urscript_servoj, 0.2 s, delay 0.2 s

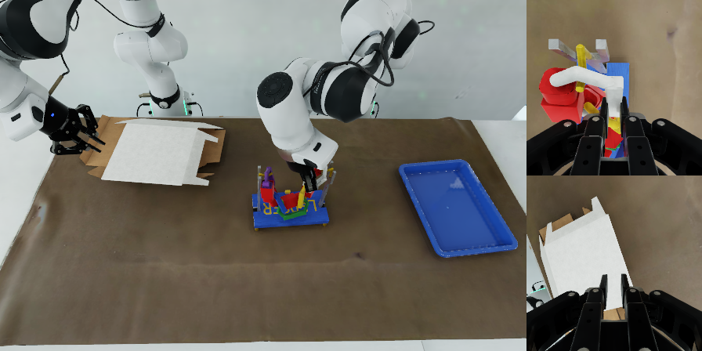R joints 5 3 -19 -97 19 86 -76, 521 -437 276, -16 35 -92, 86 -41 -31, 18. L joints -26 34 -21 -62 27 80 -134, 591 109 200, -3 35 -94, 100 8 -1, 14. Camera 1041 -46 876, -58 3 -82, 2 100 2
servoj([0.0796, 0.0446, -0.3263, -1.6972, 0.3265, 1.5040, -1.3292]) # right
rq_move(202) # right
servoj([-0.4458, 0.5995, -0.3675, -1.0769, 0.4647, 1.4002, -2.3378]) # left
rq_move(215) # left

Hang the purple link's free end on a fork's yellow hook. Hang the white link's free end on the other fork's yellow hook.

servoj([-0.0582, 0.2665, -0.3853, -1.4949, 0.4519, 1.2957, -1.4786]) # right
rq_move(203) # right
servoj([-0.4296, 0.5780, -0.3673, -1.1261, 0.4429, 1.4219, -2.3600]) # left
rq_move(255) # left
